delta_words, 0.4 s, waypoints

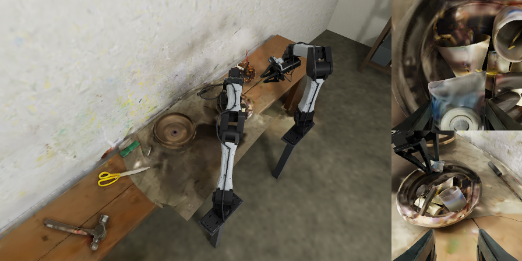R 370 1023 1108, -88 41 -26, -28 0 96, 37. L 178 1091 988, 2 93 36, 100 -3 3, 45. Camera 1182, 0 80 60, 100 0 0

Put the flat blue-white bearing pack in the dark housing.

R right 0 tipaway 0 close 1 L right 1 down 32 away 6 tipnear 5 ccw 2 tipleft 1 close 5
